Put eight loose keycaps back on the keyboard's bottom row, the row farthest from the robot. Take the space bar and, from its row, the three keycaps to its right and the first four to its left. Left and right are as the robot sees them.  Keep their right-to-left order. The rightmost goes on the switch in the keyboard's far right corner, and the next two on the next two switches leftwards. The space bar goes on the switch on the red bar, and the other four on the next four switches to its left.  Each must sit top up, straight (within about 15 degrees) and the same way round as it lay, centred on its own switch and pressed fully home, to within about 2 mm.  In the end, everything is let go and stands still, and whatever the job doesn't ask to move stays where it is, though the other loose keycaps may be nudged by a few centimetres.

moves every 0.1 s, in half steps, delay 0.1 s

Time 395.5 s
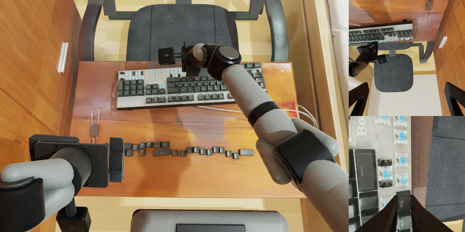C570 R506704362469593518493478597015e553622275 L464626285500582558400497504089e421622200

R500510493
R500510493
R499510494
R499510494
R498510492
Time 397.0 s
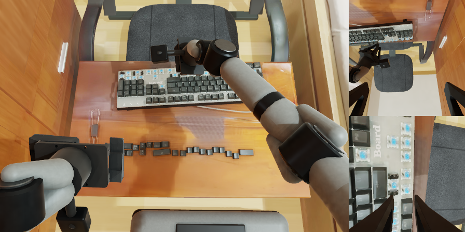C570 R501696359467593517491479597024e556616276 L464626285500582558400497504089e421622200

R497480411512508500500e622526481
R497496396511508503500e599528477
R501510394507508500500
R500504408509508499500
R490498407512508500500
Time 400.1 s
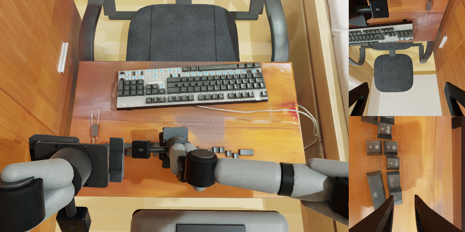C570 R491705305467586539500459591024e581637262 L464626285500582558400497504089e421622200

R503514498
R504516500
R502516499
R502514499
R501512497
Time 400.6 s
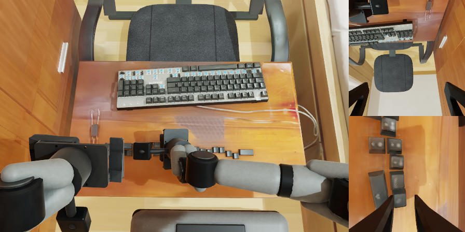C570 R491708305467586539500459591024e581638262 L464626285500582558400497504089e421622200

R500512496
R501512497
R501510494
R501508494
R501506494
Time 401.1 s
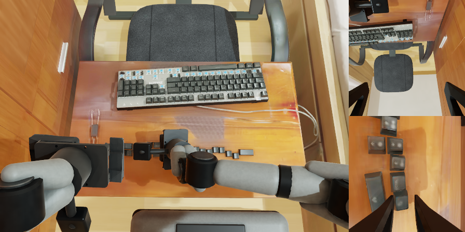C570 R491709305467586539500459591024e581639261 L464626285500582558400497504089e421622200

R502506496
R502506496
R502506496
R502506496
R502506496
R502504496
R501504497
R501504497
R501504497499500498485
R501502497499500498485
R502500499500500500493
R502500499500500500494
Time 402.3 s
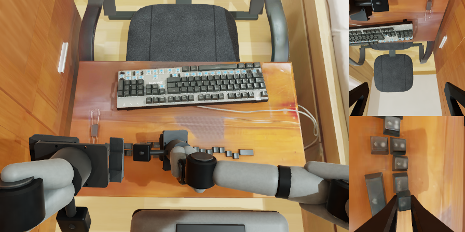C570 R491710305467586539500459591015e581638262 L464626285500582558400497504089e421622200

R503492501500500500494
R504482500
R510464508
R512446516497500499490
R513430532494498499490
R512420551493498500504
R514426576493498500500
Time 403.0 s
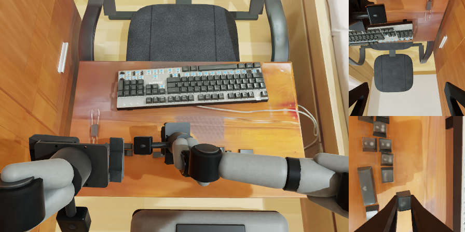C570 R492700308467587536498461592015e583632264 L464626285500582558400497504089e421622200

R513442586493496500490
R517472597492496498490
R519490603492498498504
R510494604493496500500
R507494604493494500490
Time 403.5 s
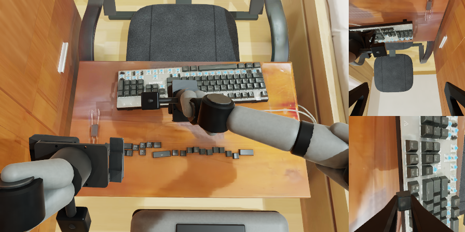C570 R497692331466590529496468595015e580620271 L464626285500582558400497504089e421622200

R507492604493496500490
R506492602493496500504
R498498585494496501500
R493502570495496503490
R486512539
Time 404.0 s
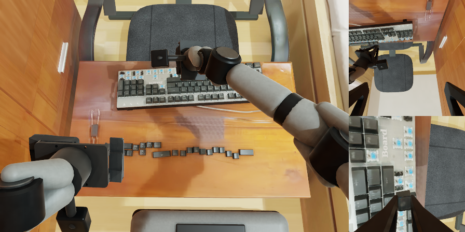C570 R501693358466591524493473596015e565616275 L464626285500582558400497504089e421622200

R482522516498498501504
R481524500
R483518496497498502490
R490510499
R492508498497498499504
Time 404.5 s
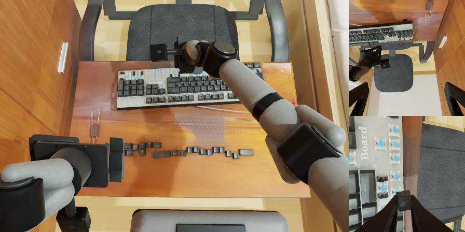C570 R500697362466591523493473596015e553616276 L464626285500582558400497504089e421622200

R491504496
R493500497498500501490
R496498498
R500496500498500501504
hold
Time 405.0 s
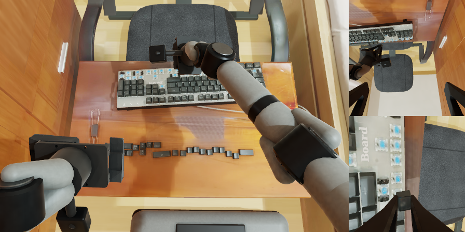C570 R499699362466591522492473596015e552617276 L464626285500582558400497504089e421622200

R500496500498500501490
hold
R502500499498500501504
R502504499
R500506500500500500490
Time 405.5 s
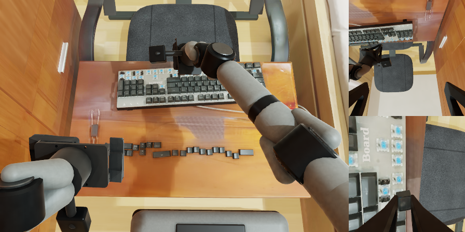C570 R499699362466591522492474596015e552617276 L464626285500582558400497504089e421622200

R500508500
R497510499500500500504
R492506498
R492510495
R495512496501500502490
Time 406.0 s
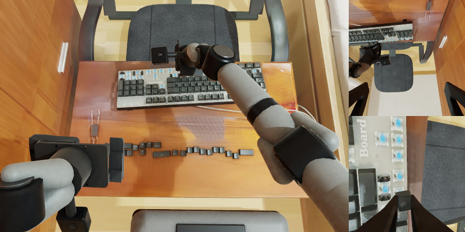C570 R500701362466592522492474596015e552619276 L464626285500582558400497504089e421622200

R499516494
R499520491498500501504
R501522490
R501524490497500499490
R502518492
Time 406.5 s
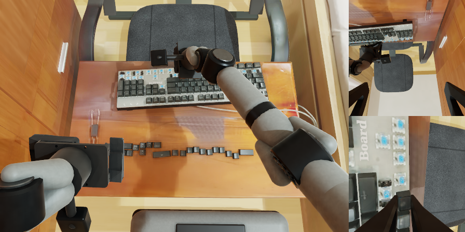C570 R500704362465591523492473596015e552621275 L464626285500582558400497504089e421622200

R499512491498500501504
R499510494
R500510493
R499510491498500501490
R499510494
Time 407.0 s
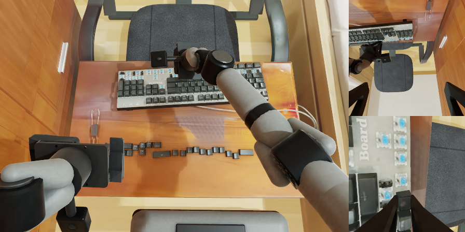C570 R500704362465591523492472596015e552622275 L464626285500582558400497504089e421622200

R500510493496500500504
R500512493
R499510491
R500512493500500500490
R500510493
